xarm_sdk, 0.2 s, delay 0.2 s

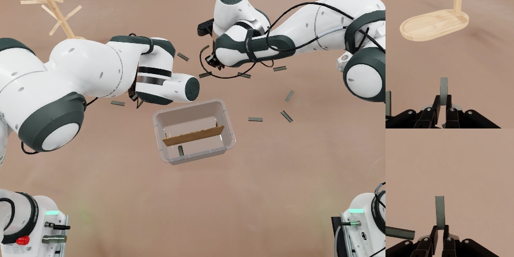R 553 -78 15, 0 0 -100, 47 -88 0, 13. L 479 256 15, 42 64 -64, 84 -55 0, 13. Camera -93 20 1037, 36 1 -93, -1 -100 -1
right.set_servo_cartesian([552.9, -78.2, 15.3, -180.0, 0.1, 27.8])
right.set_gripper_position(126)
left.set_servo_cartesian([479.4, 255.8, 15.2, -179.9, -50.5, 56.6])
left.set_gripper_position(128)

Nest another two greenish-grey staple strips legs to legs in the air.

right.set_servo_cartesian([548.1, -80.8, 50.3, -179.5, 2.0, 31.2])
right.set_gripper_position(4)
left.set_servo_cartesian([474.4, 251.1, 62.4, -176.2, -52.1, 45.1])
left.set_gripper_position(2)
